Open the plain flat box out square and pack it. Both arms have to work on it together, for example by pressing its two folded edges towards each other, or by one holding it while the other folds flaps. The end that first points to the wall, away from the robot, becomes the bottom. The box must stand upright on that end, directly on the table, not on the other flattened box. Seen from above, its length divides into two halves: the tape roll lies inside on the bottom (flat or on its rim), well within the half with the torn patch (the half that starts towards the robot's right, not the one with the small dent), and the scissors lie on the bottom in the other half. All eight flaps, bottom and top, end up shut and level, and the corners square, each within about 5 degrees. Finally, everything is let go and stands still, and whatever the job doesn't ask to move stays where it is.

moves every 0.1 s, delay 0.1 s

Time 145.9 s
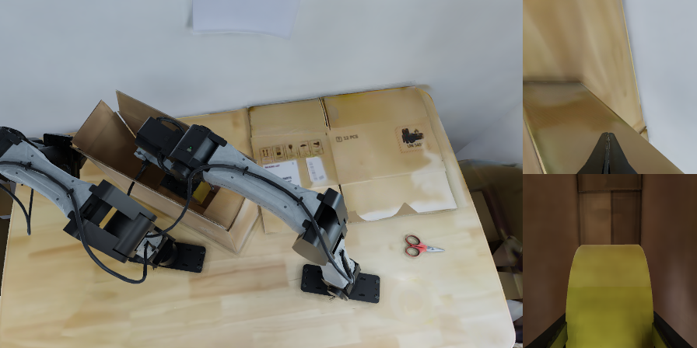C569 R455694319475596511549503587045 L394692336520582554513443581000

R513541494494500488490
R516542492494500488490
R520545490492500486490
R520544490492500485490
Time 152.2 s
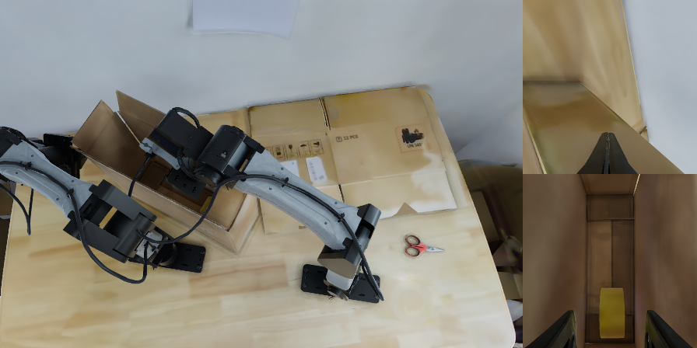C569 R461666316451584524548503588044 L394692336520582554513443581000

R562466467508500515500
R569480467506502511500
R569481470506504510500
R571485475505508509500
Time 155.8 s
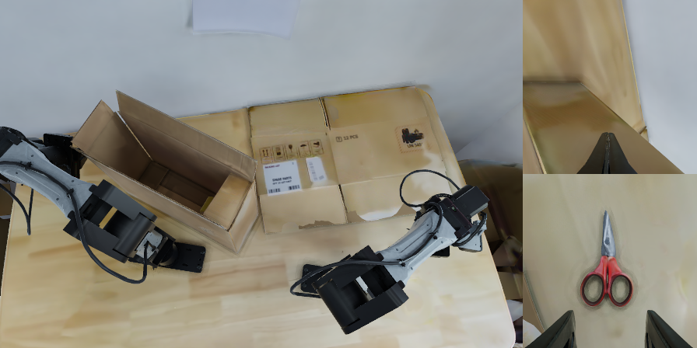C569 R599722287532595498483503401044 L394692336520582554513443581000

R502498497
R501498498
hold
hold
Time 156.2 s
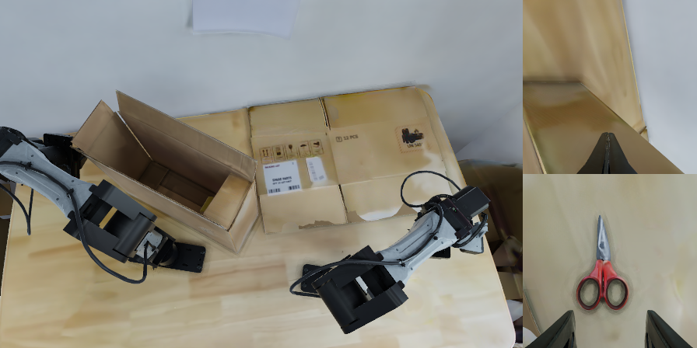C569 R600721286533594496482503402044 L394692336520582554513443581000

hold
hold
hold
R508512502500501500500
R515525504
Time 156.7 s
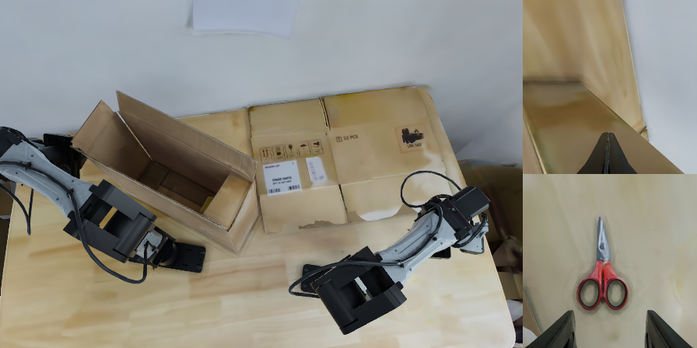C569 R601721287535594498481505402044 L394692336520582554513443581000

R510524501498501502500
R504528498497501504500
R506526499
R505529499498501503500
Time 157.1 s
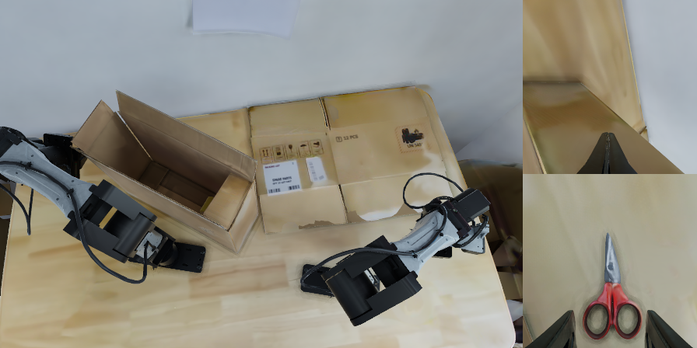C569 R606729288536593497479505402044 L394692336520582554513443581000

R500521498498500504500
R499517498498499503500
R500516499
R499518498499499503500
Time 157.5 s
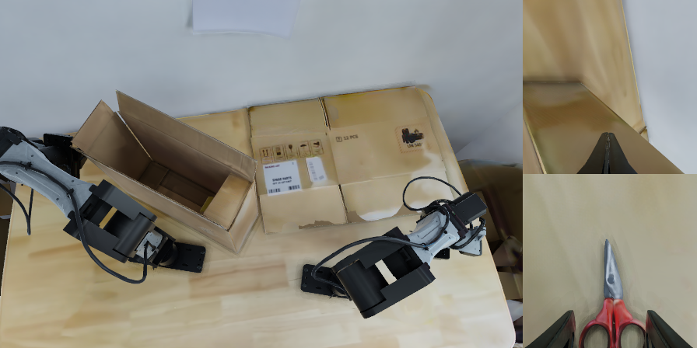C569 R607735288536593497478505403044 L394692336520582554513443581000

R498517498498499503500
R498514499498498503500
R498513500499498503500
R498513499499498502500
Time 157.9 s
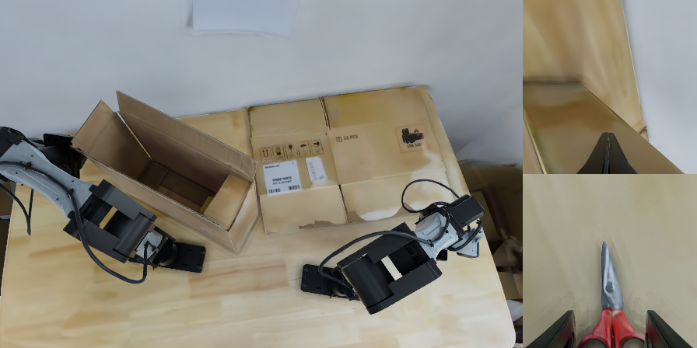C569 R607738287535594496477504403044 L394692336520582554513443581000

R498514499499498502500
R497512499498498503500
R496509500498498503500
R497506500499498503500
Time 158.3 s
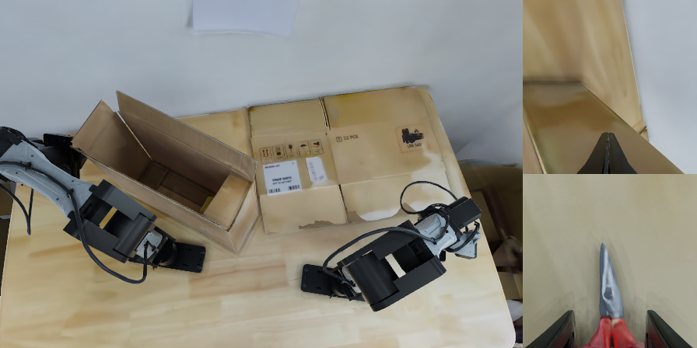C569 R607740287535594496477504403044 L394692336520582554513443581000

R497505500499498502500
R498504500499498502500
R497504500499498502500
R498504500
R498503501
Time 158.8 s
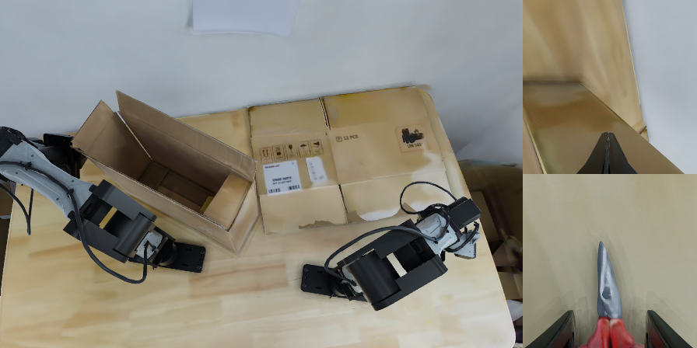C569 R607741287534594495478503402044 L394692336520582554513443581000

R499502501
hold
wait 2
R500501501
R500503501
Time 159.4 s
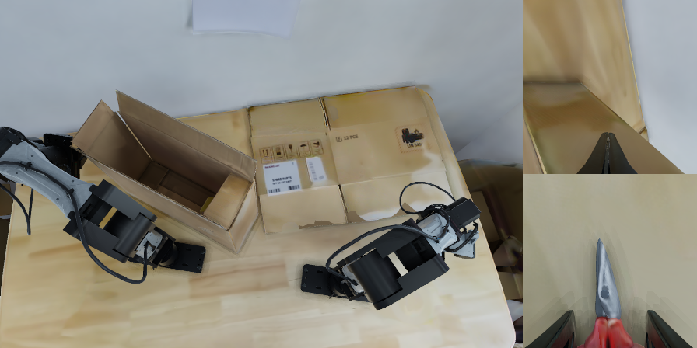C569 R607742287534594495479503402044 L394692336520582554513443581000

R499505501
R498506500
R499505500
R499505501
